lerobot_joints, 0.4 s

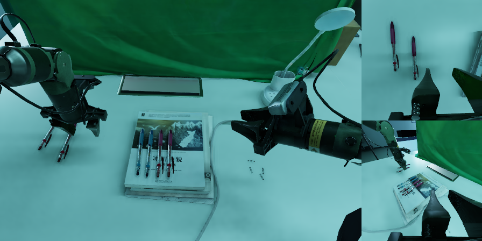R joints 14 85 -36 -69 -39 47, 335 -88 173, 57 72 -40, 78 -63 -1, 36. L joints -5 105 -73 2 54 -3, 379 291 65, 12 1 -99, 0 -100 -1, 55. Camera 5 53 518, 68 -2 -73, 2 -100 4
{"right_j1.pos": 13.6, "right_j2.pos": 85.2, "right_j3.pos": -36.3, "right_j4.pos": -68.8, "right_j5.pos": -38.8, "right_j6.pos": 46.8, "right_grip.pos": 36, "left_j1.pos": -4.9, "left_j2.pos": 105.2, "left_j3.pos": -73.1, "left_j4.pos": 2.0, "left_j5.pos": 53.5, "left_j6.pos": -2.5, "left_grip.pos": 56}

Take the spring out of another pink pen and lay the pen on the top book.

{"right_j1.pos": 13.6, "right_j2.pos": 85.2, "right_j3.pos": -36.3, "right_j4.pos": -68.8, "right_j5.pos": -38.8, "right_j6.pos": 46.8, "right_grip.pos": 36, "left_j1.pos": 2.0, "left_j2.pos": 108.0, "left_j3.pos": -73.0, "left_j4.pos": 0.5, "left_j5.pos": 49.7, "left_j6.pos": 5.2, "left_grip.pos": 56}
